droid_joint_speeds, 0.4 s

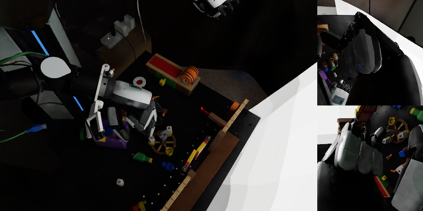R joints -12 -65 43 -80 -33 -28, 465 -84 137, 22 -9 -97, -72 -68 -10, 41, tips 38 104 71, 39 39 77, 24 75 5, 40 72 -8, 55 71 -20. L joints -34 -43 51 37 76 57, 413 306 237, -20 -3 -98, 98 -8 -20, 0, tips 20 -84 76, 18 -57 77, 14 -73 18, 31 -74 7, 48 -74 -3. Camera 628 -214 665, -28 38 -88, 80 59 0

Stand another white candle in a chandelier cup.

[-0.05, 0.22, 0.14, 0.23, 0.15, 0.10, 0.70, 0.001, -0.009, -0.001, 0.000, 0.009, -0.002, 0.000, 0.000, 0.000, 0.000, 0.000, 0.000, 0.000, 0.000, 0.000, 0.00, 0.00, 0.00, 0.00, 0.00, 0.00, 1.00, 0.000, 0.000, 0.000, 0.000, 0.000, 0.000, 0.000, 0.000, 0.000, 0.000, 0.000, 0.000, 0.000, 0.000, 0.000]
